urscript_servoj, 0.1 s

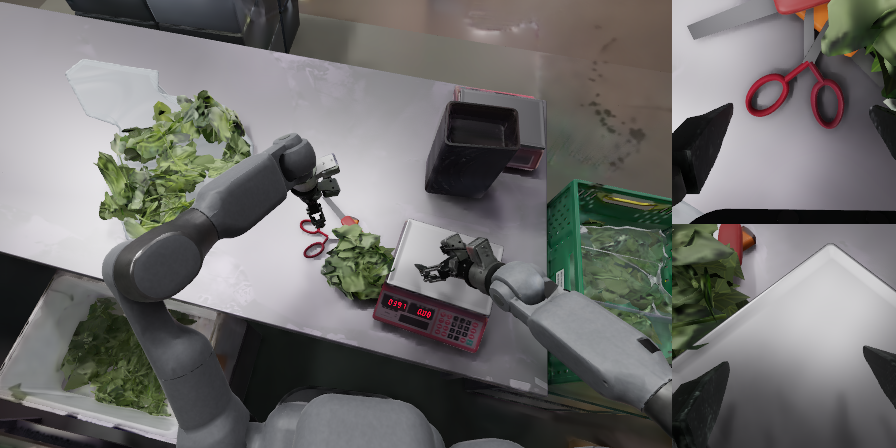R joints -79 -44 39 120 116 -20 -7, 477 -168 161, 46 41 -79, 66 -75 0, 88. L joints -73 -71 115 -77 -83 41 50, 569 146 163, 10 -12 -99, -91 -42 -4, 87. Camera 103 37 1076, 43 5 -90, 12 -99 0
servoj([-1.3734, -0.7675, 0.6869, 2.1020, 2.0255, -0.3554, -0.1162]) # right
rq_move(1) # right
servoj([-1.2664, -1.2328, 2.0011, -1.3524, -1.4545, 0.7223, 0.8778]) # left
rq_move(2) # left

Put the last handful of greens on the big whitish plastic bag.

rq_move(0) # right
servoj([-1.3229, -1.2701, 2.0520, -1.4285, -1.6372, 0.7192, 0.7358]) # left
rq_move(0) # left
